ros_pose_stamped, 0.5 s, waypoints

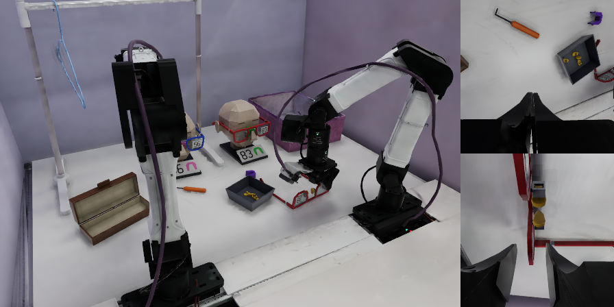R 151 -201 42, -5 -1 -100, 99 13 -5, 30. L 306 192 208, 34 -40 -85, -13 -92 38, 0. Camera -466 417 610, 78 -39 -49, -45 -89 1
right_pose: {position: {x: 0.1505, y: -0.2011, z: 0.0422}, orientation: {x: -0.657, y: -0.753, z: 0.021, w: 0.015}}
right_gripper: {position: 0.0296}
left_pose: {position: {x: 0.3064, y: 0.1916, z: 0.2075}, orientation: {x: 0.961, y: -0.027, z: 0.183, w: 0.204}}
left_gripper: {position: 0.0000}

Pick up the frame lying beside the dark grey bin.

right_pose: {position: {x: 0.1517, y: -0.1999, z: 0.0547}, orientation: {x: -0.657, y: -0.753, z: 0.025, w: 0.014}}
right_gripper: {position: 0.0000}
left_pose: {position: {x: 0.3099, y: 0.2007, z: 0.2034}, orientation: {x: 0.963, y: -0.017, z: 0.182, w: 0.197}}
